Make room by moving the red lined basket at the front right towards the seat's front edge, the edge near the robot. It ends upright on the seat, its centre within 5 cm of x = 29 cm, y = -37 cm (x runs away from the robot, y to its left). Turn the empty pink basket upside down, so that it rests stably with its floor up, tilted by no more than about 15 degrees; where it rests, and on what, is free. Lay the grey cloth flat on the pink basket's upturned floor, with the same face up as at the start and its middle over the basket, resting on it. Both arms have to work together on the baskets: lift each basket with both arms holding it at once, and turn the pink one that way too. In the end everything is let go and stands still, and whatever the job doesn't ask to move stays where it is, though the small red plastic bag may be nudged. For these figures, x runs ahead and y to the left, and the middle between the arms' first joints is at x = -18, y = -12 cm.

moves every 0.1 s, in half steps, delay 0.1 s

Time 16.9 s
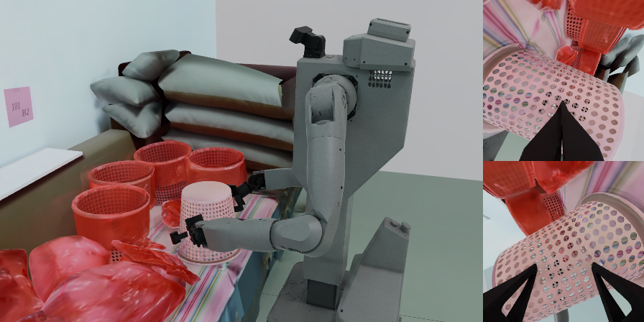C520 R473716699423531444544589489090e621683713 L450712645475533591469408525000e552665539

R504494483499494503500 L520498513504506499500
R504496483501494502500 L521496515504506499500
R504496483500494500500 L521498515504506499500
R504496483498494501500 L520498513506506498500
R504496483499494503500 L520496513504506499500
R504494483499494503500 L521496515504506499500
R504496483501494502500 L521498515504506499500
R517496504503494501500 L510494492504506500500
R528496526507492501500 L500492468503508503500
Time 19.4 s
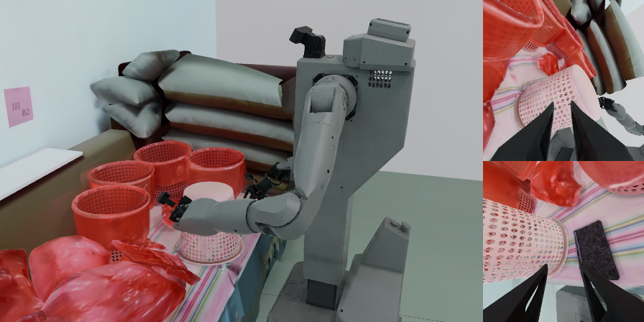C520 R502723715427566485536557574052e648669738 L443685635490529595563428529032e532640520

R532524537539498500495 L484466487489512537513
R531522535539498500500 L482464488492514538509
R532522537539498501495e520486507 L485464489492514538513
R532520537539498501500e521486504 L483464490489512537509
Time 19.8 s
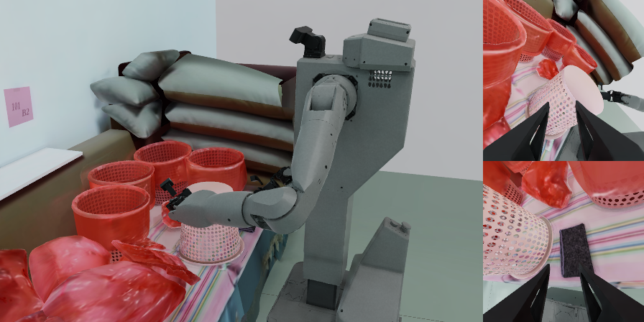C520 R508727719426567501533535588046e652666740 L442678635493531595582447523047e529635518

R531522533537498500495 L485466489490512534513
R526520526530498501500 L485470489492510529509
R519514531526500500500 L485476489494508524505
R512510530517502500500 L487488488495504515500e497494497
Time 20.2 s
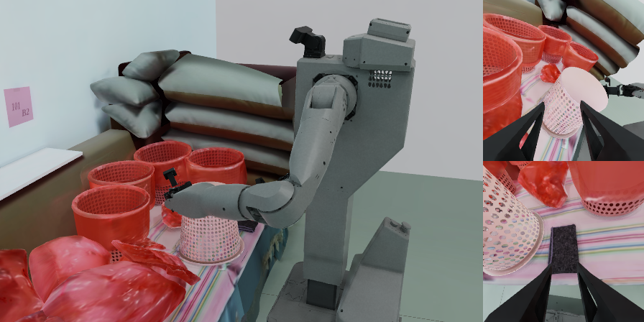C520 R513730720425565513531517594041e654665741 L441672635494534594592466518060e526631516

R509508527513500501500 L487490490496502512508
R510508524515500500500 L490492491494502513508
R512510525517500500500 L492492490494504513505
R512510525517500500500 L490492491494504513500
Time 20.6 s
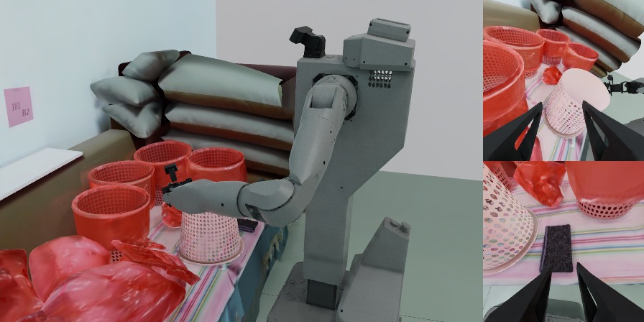C520 R515731722425563518530509595041e655664742 L441669635494534594595473515067e526630516

R512508525517500500500 L487490488495504515500
R510508524515502500500 L487490488494504513500
R504504522509502501500 L489494489497502508500
R501502519 L489498489
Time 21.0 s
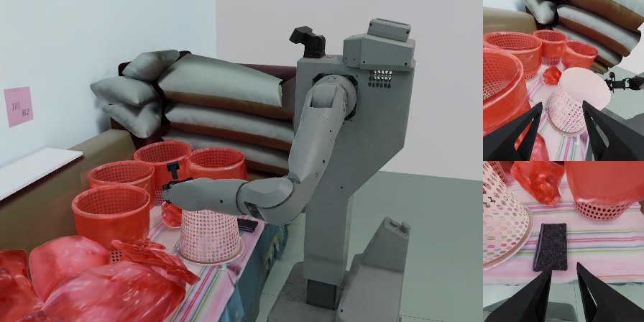C520 R517733723425562523530502595041e656663742 L441668635495535593597480513067e525628515

R499500520 L489502489
R499500520 L489504489
R499500520 L489504489
R499500513 L492502490
R499500509 L495502493
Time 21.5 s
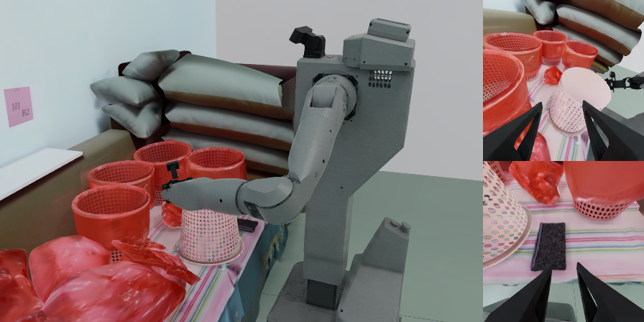C520 R517733724425562523530501595041e656663742 L440668634495536593597481513067e525628515

R500500504
hold
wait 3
R491526504
R481552506
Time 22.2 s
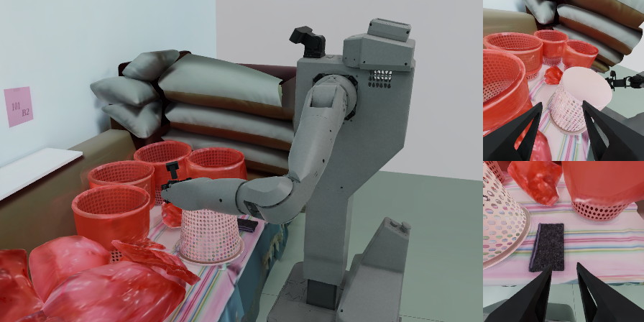C520 R517734726425561524530500595041e654664742 L440668634495536593597481513067e525628515

R473568509
R467562498
R475544497
R485532500
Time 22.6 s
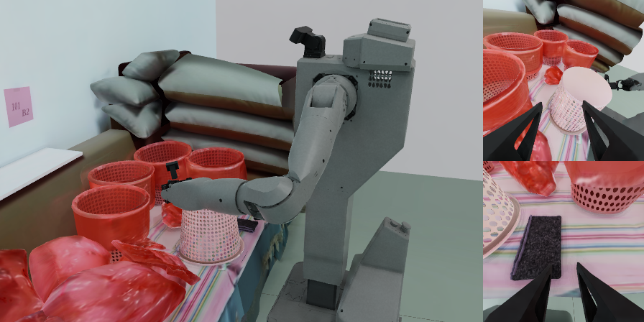C520 R513747728425562525531499595041e650668739 L440668634495536593597481513067e525628515

R488526498
R490524496
R497520497499500498460
R502514495499500496460e499506487
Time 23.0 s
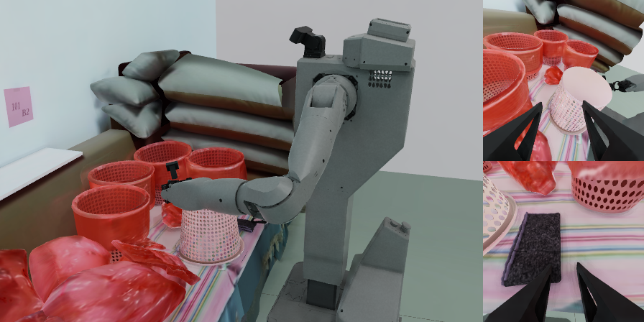C520 R509749727423559524530501595025e647670738 L440668634495536593597481513067e525628515

R506512500499500496476
R509512496499500496492
R507510497499500496492
R507510497499500496492
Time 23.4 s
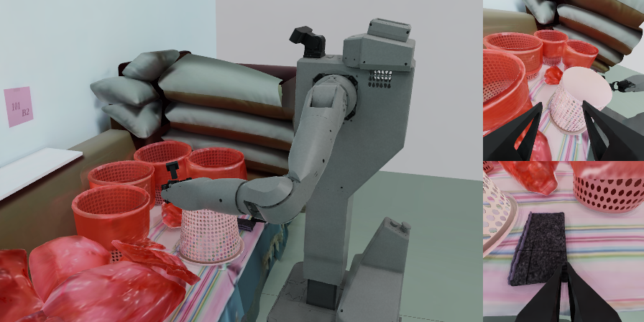C520 R509749727423560524530501595009e647670737 L440668634495536593597481513067e525628515

R503480501
R499452503
R488426498501498502492
R478408500501498508492
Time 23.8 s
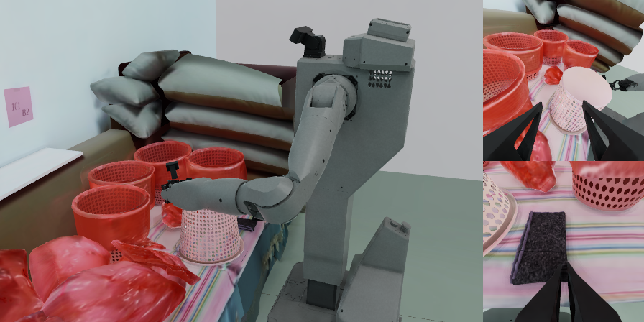C520 R511745727426563524530500595009e648669738 L440668634495536593597481513067e525628515

R467390498502494514492
R458376497504492520492
R458372497506490521492e507488517
R458374497506490521492e505492513
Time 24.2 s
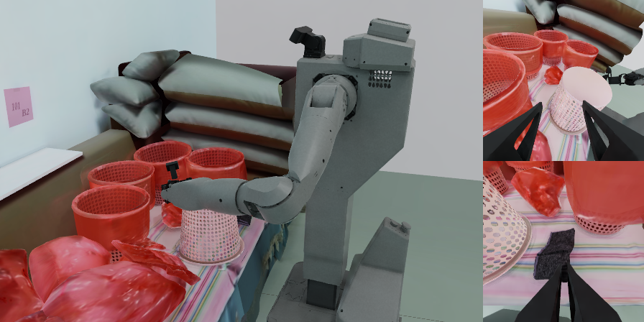C520 R506727728421557522527500596009e650666742 L440668634495536593597481513067e525628515

R460374492504490522492
R462376485503488523492
R474418493502494514492
R486460502501498508492
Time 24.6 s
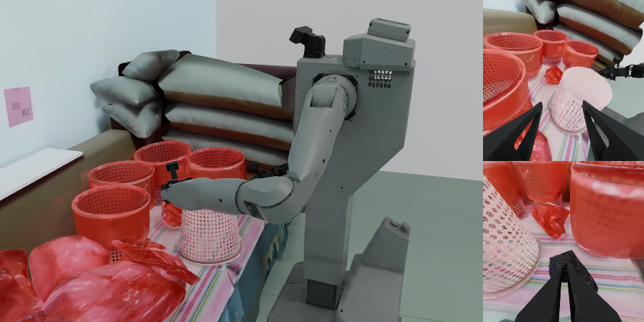C520 R499704726413546518521501598009e650665746 L440668634495536593597481513067e525628515

R493482499
R495488498
R495488498
R494488496
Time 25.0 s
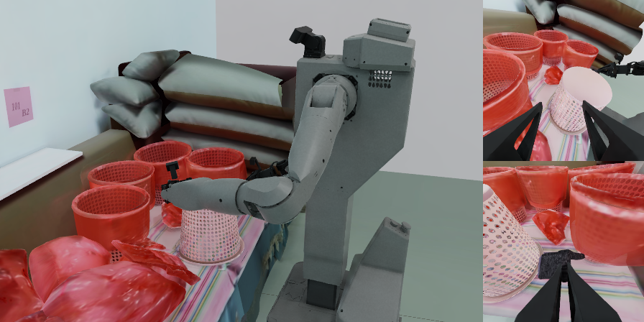C520 R499703727413545519521500598009e650664747 L440668634495536593597481513067e525628515

R497492497
R497494499
R497496499
hold
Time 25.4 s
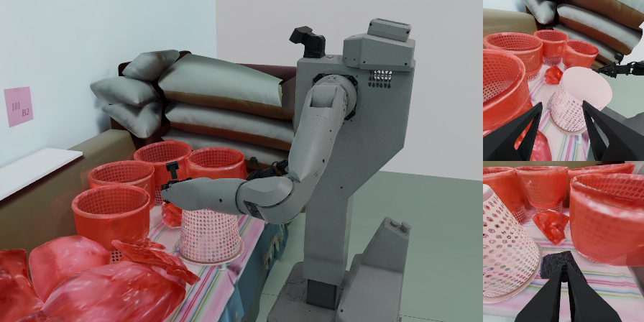C520 R499703727413545519521500598009e650664747 L440668634495536593597481513067e525628515

hold
hold
hold
R482456492500496504492
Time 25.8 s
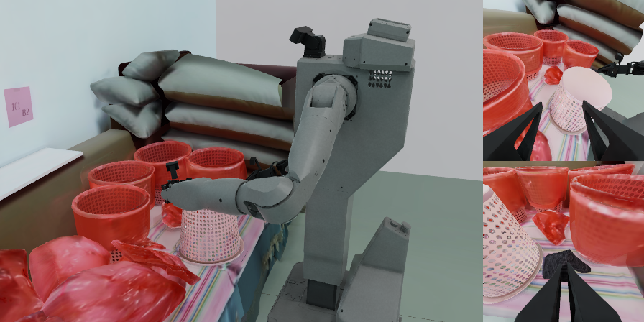C520 R499703727412545519521500598009e649665747 L440668634495536593597481513067e525628515

R463412483497494510492
R450382477497494514492
R447378480496494517492
R446388479494494513492
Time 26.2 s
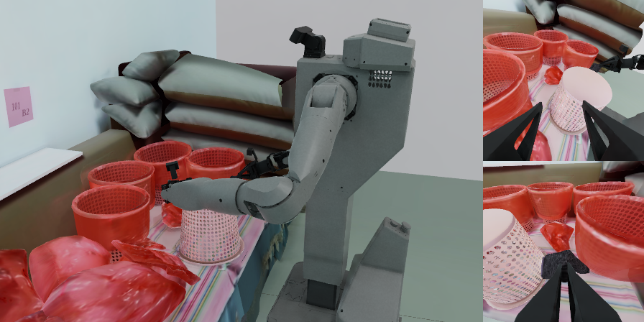C520 R491685723409538514516503599009e644667747 L440668634495536593597481513067e525628515

R445390477496494512492e447530480
R431400472496492510492e424540472
R417414464495492509492
R416440467496494506492
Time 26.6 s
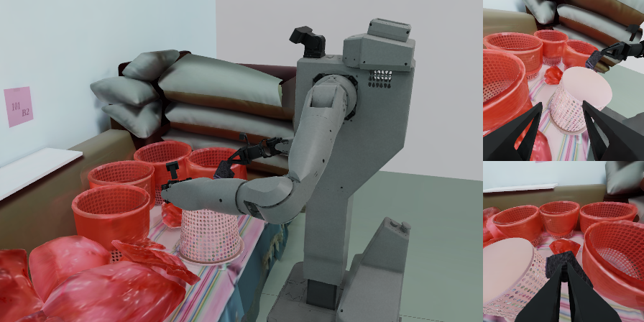C520 R478666717406533508511507599009e631672744 L440668634495536593597481513067e525628515

R423462469497496503492
R429480473498496501492
R453488480
R452486483497496499492
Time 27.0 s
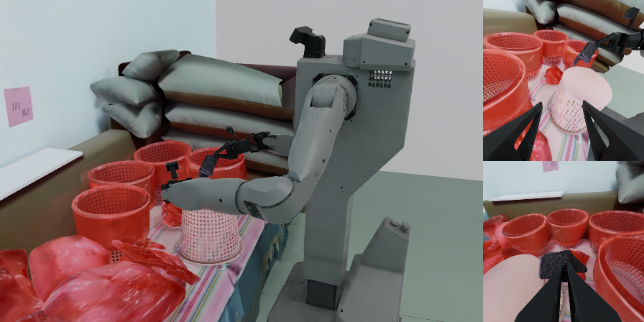C520 R465661711405531504507508599009e615677740 L440668634495536593597481513067e525628515

R442486478
R429480473498496501492
R448482478
R451486481497496499492
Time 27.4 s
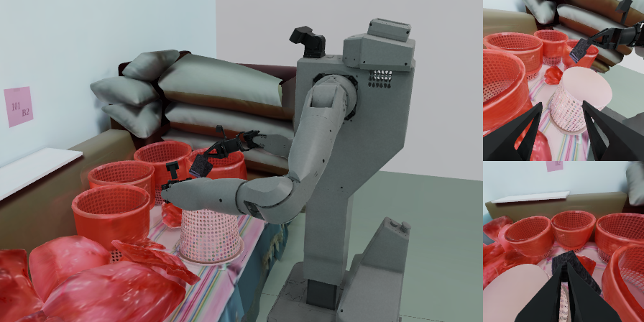C520 R454657706405531501505510599009e603679737 L440668634495536593597481513067e525628515

R443492476497494497492
R431488472
R450480477
R456486470498496501492e448494495
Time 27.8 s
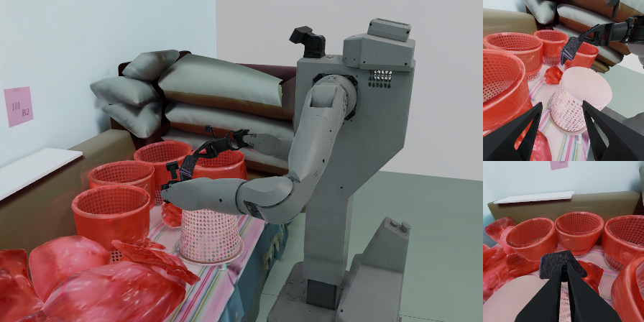C520 R445657703406533499503511599009e592679734 L440668634495536593597481513067e525628515

R452492457497494499492e443492493
R443494454497494499492
R457490446497494499492
R477496432497494499492
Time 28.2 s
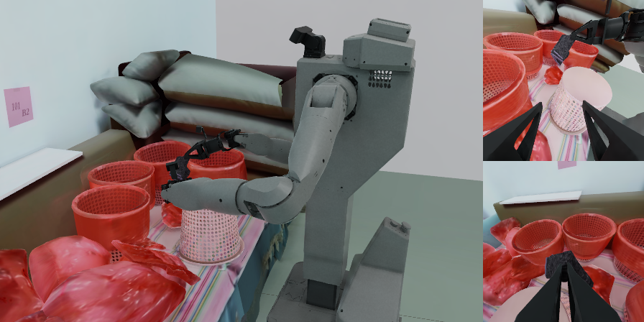C520 R434656694406533495499512599009e582678731 L440668634495536593597481513067e525628515

R491504435497494499492
R520514447497494497492
R543516463
R564526483500500494492
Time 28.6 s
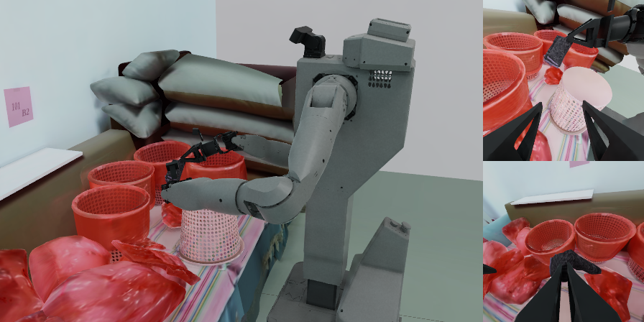C520 R437656682406534490495514599009e581679727 L440668634495536593597481513067e525628515

R574528490500498494492e560508521
R571534500e562502531
R565540511502500495492
R558542516
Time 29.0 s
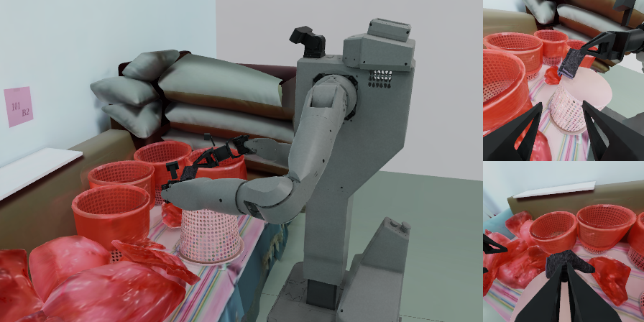C520 R450663680408537489494514599009e592680730 L440668634495536593597481513067e525628515

R558544509500500496492
R558548509500500496492
R558550509500498494492
R557552507500498494492
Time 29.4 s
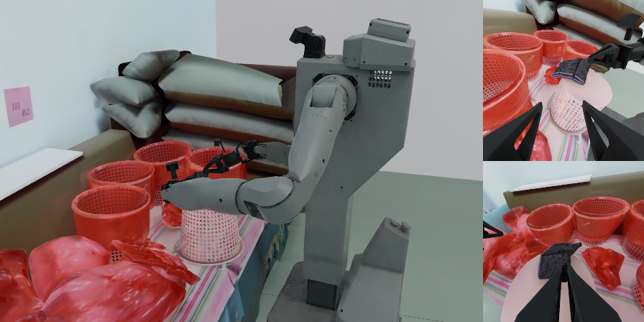C520 R461671683409539489495514599009e604680733 L440668634495536593597481513067e525628515

R551546508
R535532506
R529526503500500496492
R527522502
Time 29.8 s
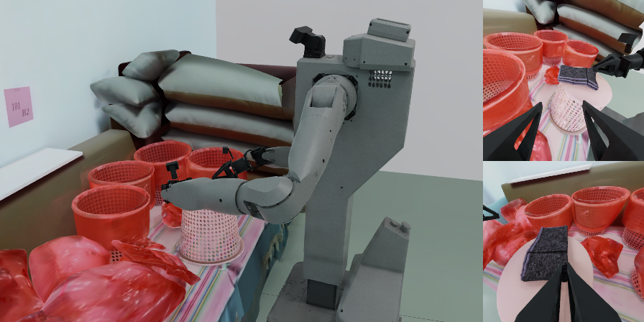C520 R468678684410542489495514599009e613679736 L440668634495536593597481513067e525628515

R525520503501500497492
R518516501
R514514503
R513510501
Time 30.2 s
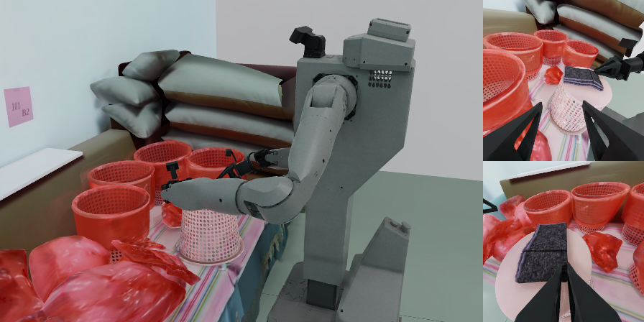C520 R471681684410542489495514599009e616678737 L440668634495536593597481513067e525628515

R513512501499500498492
R515516500
R515514500
R515514500501498497492
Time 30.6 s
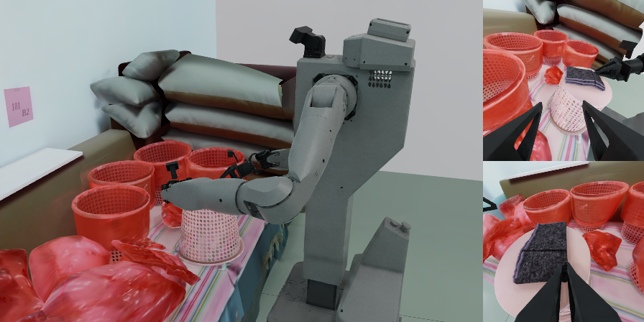C520 R473682685410542490495515599009e618678738 L440668634495536593597481513067e525628515

R513514501
R509510501
R506508500
R504506499
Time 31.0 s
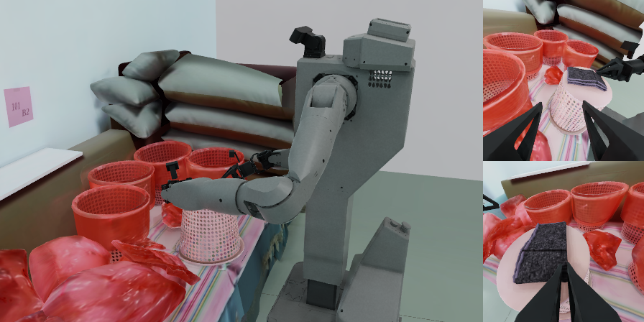C520 R475682685410542489494514599009e619677739 L440668634495536593597481513067e525628515

R504506499
R504506499
R504504499
R502504499
R502504499
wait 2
R500502500499500498528
R500504500499500498528
R500502500499500498522
R498498501500500500505
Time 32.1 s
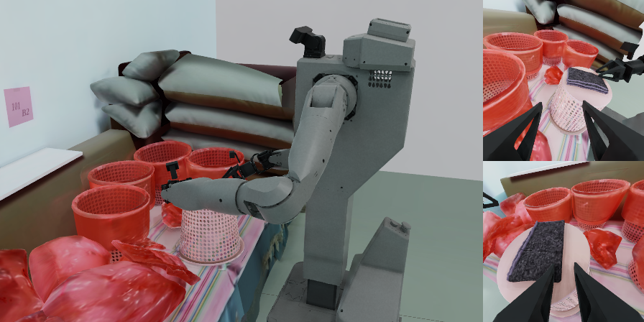C520 R475683685410543489494514599035e619677739 L440668634495536593597481513067e525628515

hold
R498496501
hold
R501490502 L497490529497496499500
R505482502 L491480558497494499500
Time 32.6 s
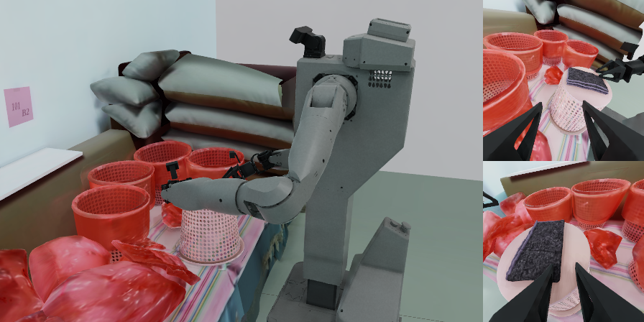C520 R475683685411543489494514599036e620677739 L439669634493538592597481515067e524629516

R507476501 L490466577500496500500
R507482501 L495470558
R506480504 L494476554500496500500
R506478509 L492478561497494499500
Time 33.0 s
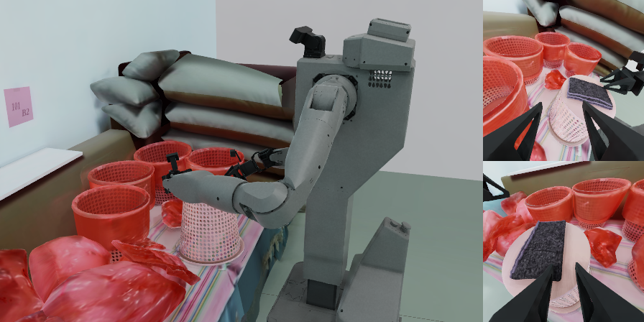C520 R477681684411544488494514599036e620677739 L438664646491539592596480518067e521635522

R506472510 L490470573497494499500
R506478509 L498468559
R504482520501504502506 L495474558502498499500
R505484533503504501506 L491478564499496498500e480544553
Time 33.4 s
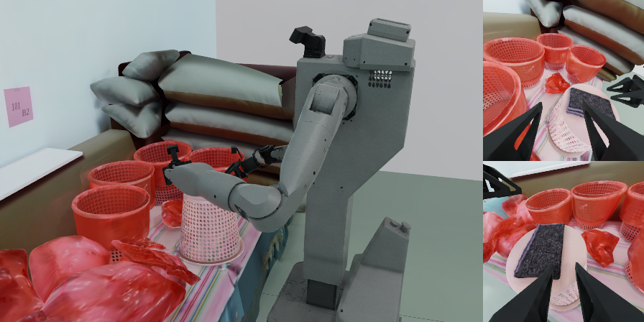C520 R478678686411544489494514599038e621676741 L436660657488541591596480522067e517642530

R505482539 L489474575497494499500
R504486526503502501500 L499474561
R503490529503504501506 L502478559502498499500
R503488535502504499506 L498488565499494498500
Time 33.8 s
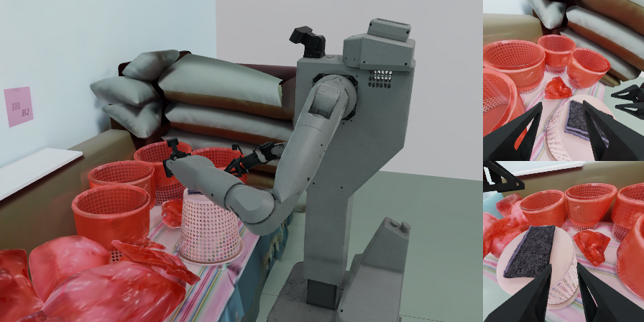C520 R478677693411545492497512599043e622675744 L435657668485542590595480525067e513648539

R504486542 L496490577497494499500
R501488534 L506484562
R502490532504504500506 L506490558502498499500
R503490535503504501506 L502498564497494499500
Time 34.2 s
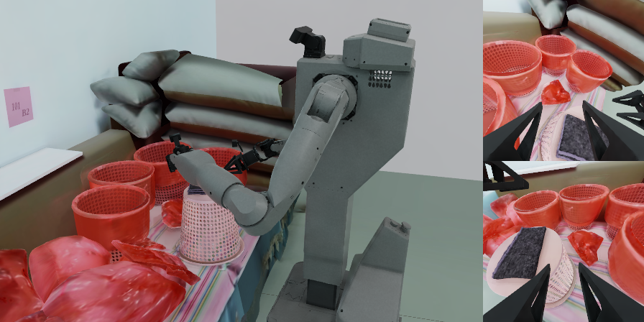C520 R479676700412546494499510599049e624673747 L435656680483543588593479529067e510654549

R503488540503504501500 L505504576497492497500e476520559
R502488532 L513496564e477506539
R502490532503502501506 L510494556502500499500
R503488535503502501506 L495496558498494501500
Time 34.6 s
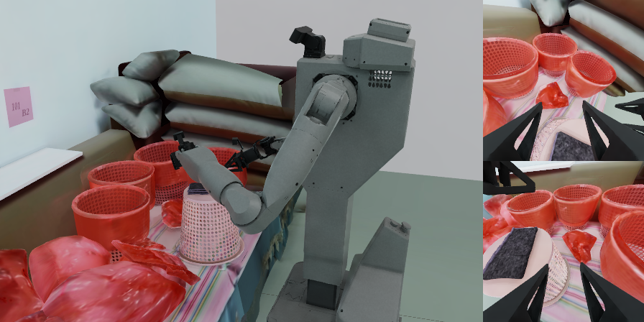C520 R479675707412547497501509600054e625671750 L437659692481545587592478532067e507657558

R504488542503504501500 L499504574496492500500
R502490532 L517500564e484508545
R502490527502502499506 L521502563501500497500e481502540
R503490533502502499506 L502502559497496499500
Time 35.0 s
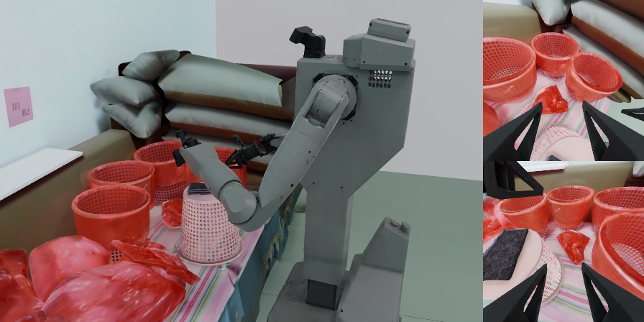C520 R480674713412548499503508600059e627669753 L440661704479548585591477535067e505660568

R503486544 L491498568498492501500
R501488534503502501500 L507494560
R499494529504502500506 L519502563501500497500e484500545
R496494534504504500506 L512510568497496499500e480498551
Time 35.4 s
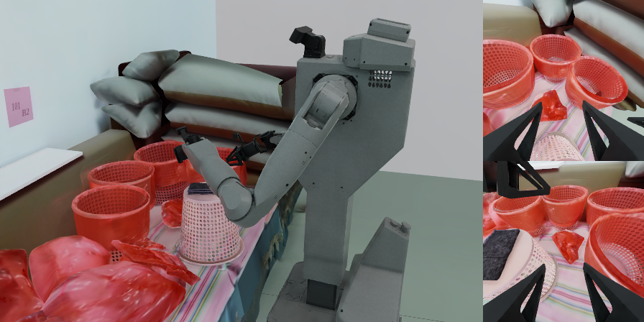C520 R480673721412548501505506600064e628666757 L439662715475549584589477539067e503661578

R495494541e499482529 L501510573496494500500
R496492532e498482527 L499490556
R488496535504504500500 L508496562502498499500
R481498538 L505514567499494498500e485496554
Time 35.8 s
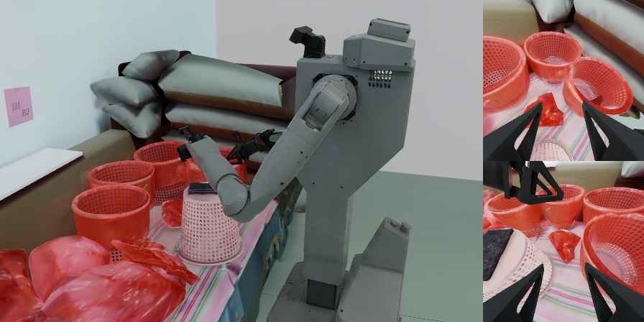C520 R480673727413549503506504600067e628664760 L438663726472550582588478543067e501662587

R477500539503504501500 L499528572497492497500e483492561
R483498528 L507508555
R482500525503504501500 L498498555500498500500
R477502529 L493510563498494501500
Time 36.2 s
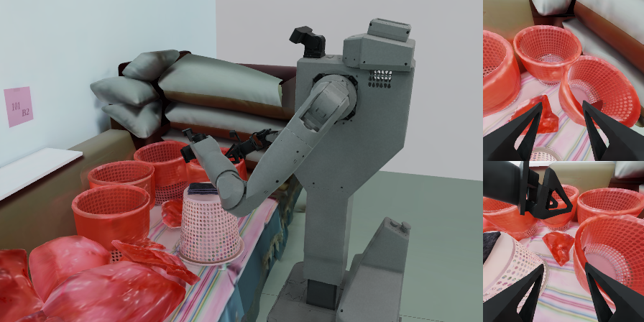C520 R476674732413549505508503600067e625664761 L439668737471553580586477546067e499661597

R473504535503504501500e478494515 L489526563496492500500
R479498528 L510518558e490490545
R481494523 L512510551501500497500e486486534
R485498521503502501500 L497504540
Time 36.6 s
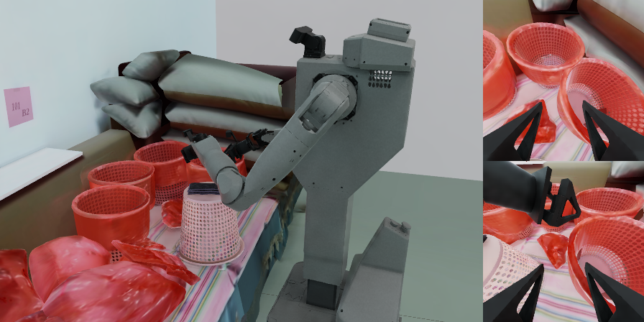C520 R472675738414550507510502600067e622663763 L441675748470555578584477548067e498661606

R487500520 L480502530501494502500
R489498515 L492504529
R489496511 L503506529500498500500
R491496510503502501500 L506504526
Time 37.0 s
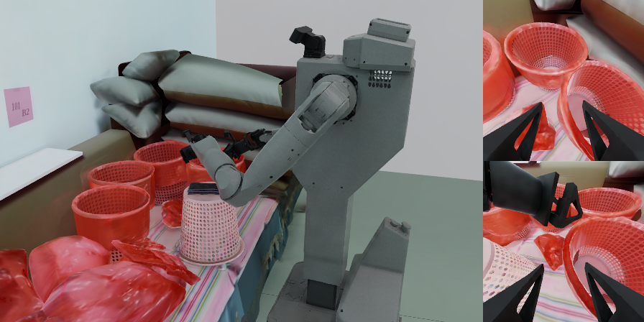C520 R470676740414550508511501599067e621663764 L436676751466555577582478552067e497659610

R491496510 L505502524e491490516
R492496507 L501500519500500500500e488488513
R492496507 L498498516
R492496507 L495498515500498500500
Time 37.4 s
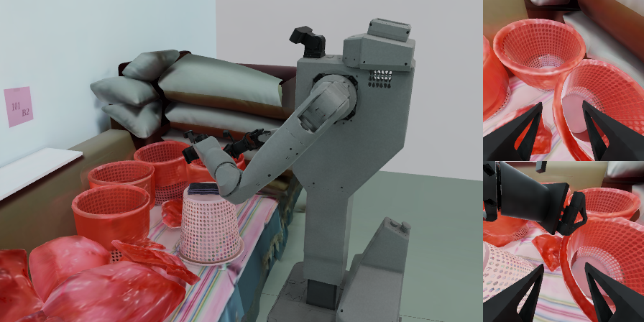C520 R469677742414551510511501599067e620663764 L437678755467556576582478552067e497659613

R495496504e494492511 L499498513
R497496503e497492510 L502496510
R497494503 L503494507
R497492503 L501496504
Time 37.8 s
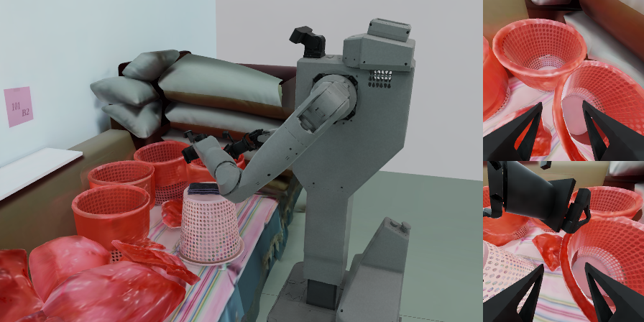C520 R469678742414551509511501599067e620662765 L437678756466556576582478553067e497658615

R497492503 L501496504
R498492501 L501496504
R498494501 L501496504
R499496503 L501496504
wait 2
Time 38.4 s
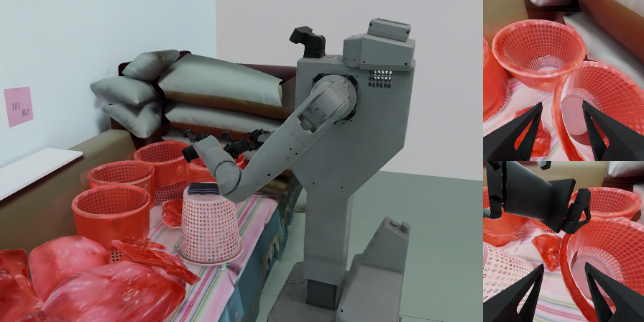C520 R469677742414550509511501599067e619662765 L437678756466555576582478553067e497658615

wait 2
R489514500500502496500 L493514505495500498500
R480528499498502490500 L488528509491502493500
R477532501499500487500 L486532512491502493500
R480528493497498488500 L492526512491502495500
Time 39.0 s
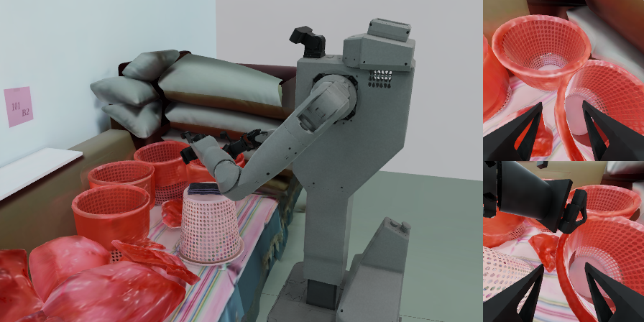C520 R466680744417554511512499599067e616663765 L434682757467559573581478554067e496657618

R483522496499500492500 L496522510493502494500
R488512498e483494511 L500512506496504495500e485484506
R491514495499500496500e484490515 L498508505e484482502
R493512499498498494500 L493508503497502499500
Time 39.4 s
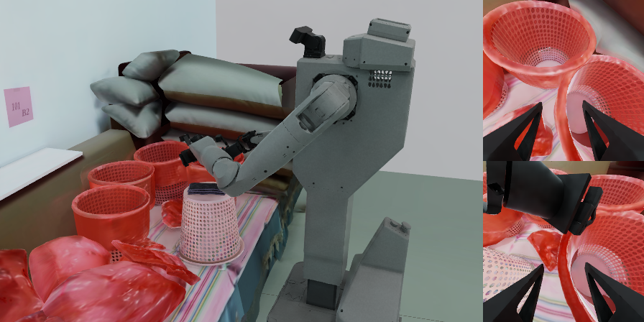C520 R464684741419558508511501599067e612664764 L436685760471563572582478552067e494655621

R491512510 L487510499495500498500
R491512504500500496500 L488514498494498496500
R491516499500500494500 L494514502
R493512499e484490513 L500510506497502497500e487486505
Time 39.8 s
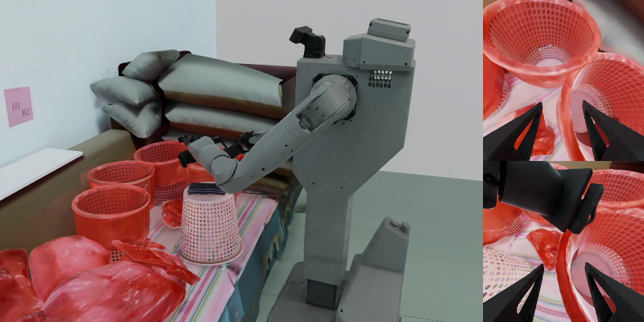C520 R462686744421560510512500599067e610663766 L432688759471565570581478554067e492653622

R495508493499500498460e489488515 L502504506497502499460e486486502
R499502496500498500460 L496496500500500500460
R499498509502500499460 L492494497502500499460
R501502502499500498468 L497498499500500500468
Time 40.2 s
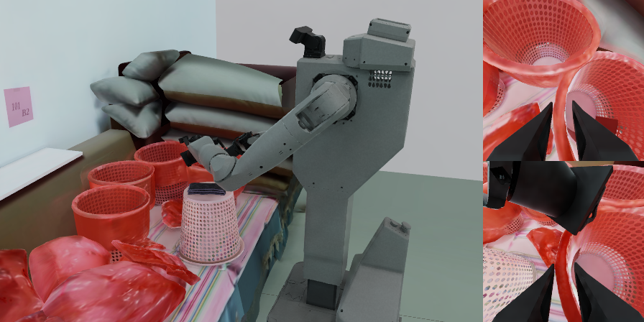C520 R461686742421561507510501600024e608662767 L434688761474566570583478552026e491651623

R500502504500504500477 L494502496500498500476
R500502506502504499479 L493504494500498500476
R501502508502502499479 L493504494500498500476
R500502506502502499479 L493504494
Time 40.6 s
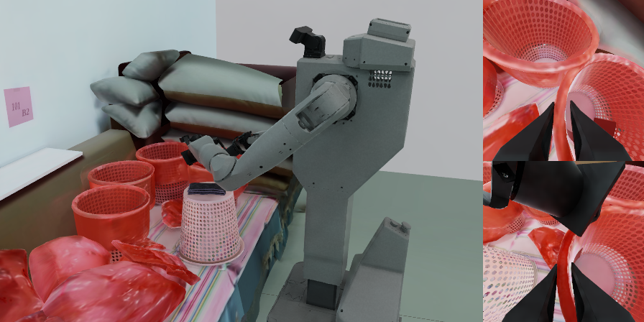C520 R461686741422562508510501599022e608662767 L435688762474566571583477552026e491651623

R501502504 L493502494
R501502504 L493502494
L494502496
L494502496
L494500496
L494502496
L497502497
L495500498
L495500498
L497500497
L497502497
L497500497
hold
R512482491500502500490 L511484489
R522466480500504500490 L523466482498502501490
